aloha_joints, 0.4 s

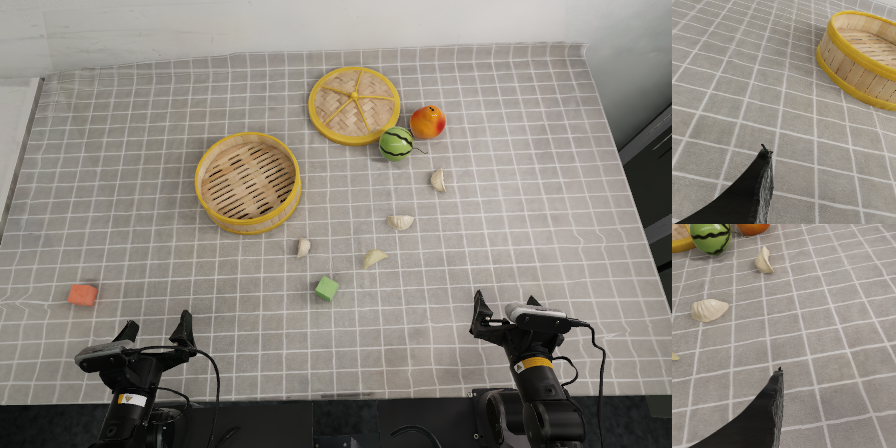R joints -1 13 -5 -2 27 11, 177 -311 117, 85 -5 -52, -13 -98 -11, 88. L joints 1 0 0 -5 27 -10, 171 292 114, 92 -3 -40, 8 -97 24, 100. Camera 28 -15 872, 38 -1 -92, -5 -100 -1
[0.013, -0.006, 0.008, -0.095, 0.463, -0.166, 1.00, -0.025, 0.229, -0.083, -0.044, 0.465, 0.189, 0.89]

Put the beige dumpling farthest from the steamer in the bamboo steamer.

[0.013, -0.006, 0.008, -0.095, 0.463, -0.166, 1.00, 0.028, 0.792, -0.372, -0.068, 0.545, 0.207, 0.68]
